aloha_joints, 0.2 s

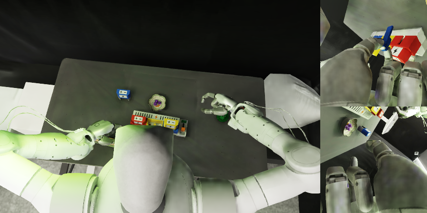R joints 139 -64 -81 102 -37 -6 27, 417 -250 191, -3 77 -64, -96 14 22, 34, tips -52 -69 200, -50 -112 199, -29 -73 101, -9 -77 96, 10 -85 87. L joints 137 -56 -91 128 -66 -37 5, 281 135 132, -12 -59 -80, 99 -15 -3, 9, tips -40 87 191, -42 105 191, -23 80 98, -2 81 92, 15 86 84. Camera 33 -36 1199, 35 -1 -94, 1 -100 1
[2.389, -0.975, -1.580, 2.235, -1.157, -0.640, 0.090, 0.09, -0.040, 0.087, 0.191, -0.042, 0.105, 0.191, -0.023, 0.080, 0.098, -0.002, 0.081, 0.092, 0.015, 0.086, 0.084, 2.420, -1.115, -1.406, 1.788, -0.646, -0.106, 0.465, 0.37, -0.052, -0.069, 0.200, -0.050, -0.112, 0.199, -0.029, -0.073, 0.101, -0.009, -0.077, 0.096, 0.010, -0.085, 0.087]

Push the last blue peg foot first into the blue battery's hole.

[2.134, -1.022, -1.295, 2.176, -0.965, -0.628, 0.241, 0.00, -0.040, 0.087, 0.191, -0.042, 0.105, 0.191, -0.023, 0.080, 0.098, -0.002, 0.081, 0.092, 0.015, 0.086, 0.084, 2.311, -1.130, -1.289, 1.736, -0.463, 0.114, 0.423, 0.27, -0.050, -0.073, 0.198, -0.048, -0.108, 0.198, -0.029, -0.073, 0.101, -0.009, -0.077, 0.096, 0.010, -0.085, 0.087]
